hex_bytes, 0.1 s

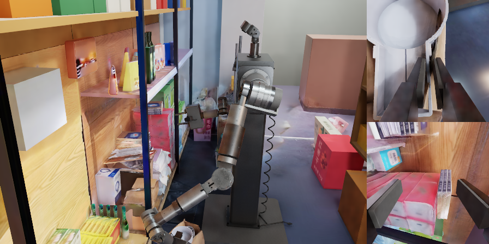R -33 698 1967, -93 25 27, -24 -97 7, 57. L -12 1016 1156, 29 74 61, 90 1 -44, 8. Camera 1155, 0 34 94, 100 0 0

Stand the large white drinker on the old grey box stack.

8008008008008008004B87FD80C8017E47F97F9FFF
